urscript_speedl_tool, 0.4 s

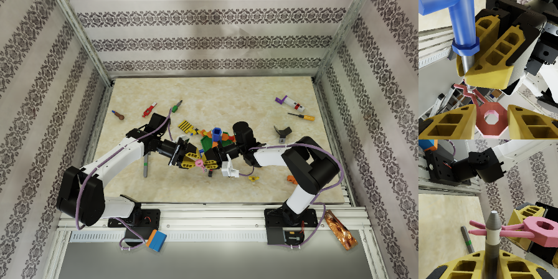R -38 799 347, -93 11 -35, -22 -94 27, 9. L -68 757 338, 91 31 -27, 41 -77 49, 27. Camera 966, -2 87 49, 100 2 0

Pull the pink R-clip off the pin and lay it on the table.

speedl(in_tool([-0.004, 0.027, -0.001, -0.04, -0.02, -0.11]), a=5) # right
rq_move(255) # right
speedl(in_tool([0.000, 0.010, -0.021, 0.07, 0.04, -0.07]), a=5) # left
rq_move(255) # left
